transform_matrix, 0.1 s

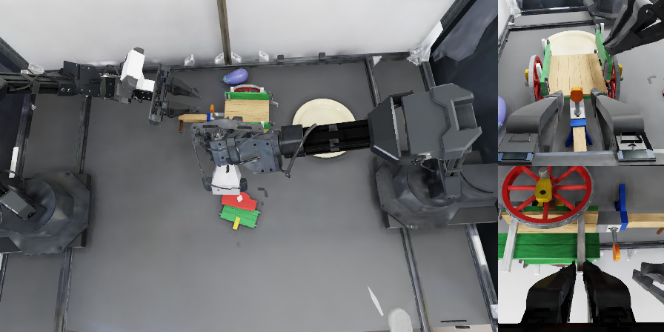R 161 -2 144, 61 -4 -79, 7 100 0, 7. L 226 79 138, -14 -97 -22, -99 14 0, 29. Camera -162 -30 810, 31 -1 -95, -6 -100 -1
right matrix: -0.787 0.071 0.613 0.161 0.058 0.997 -0.041 -0.002 -0.614 0.004 -0.789 0.144; gripper: 0.007
left matrix: -0.032 -0.990 -0.136 0.226 -0.213 0.140 -0.967 0.079 0.977 -0.002 -0.215 0.138; gripper: 0.029

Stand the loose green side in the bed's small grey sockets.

right matrix: -0.792 0.070 0.607 0.162 0.063 0.997 -0.033 0.003 -0.608 0.012 -0.794 0.148; gripper: 0.000
left matrix: -0.032 -0.990 -0.135 0.226 -0.212 0.138 -0.967 0.079 0.977 -0.003 -0.215 0.138; gripper: 0.030
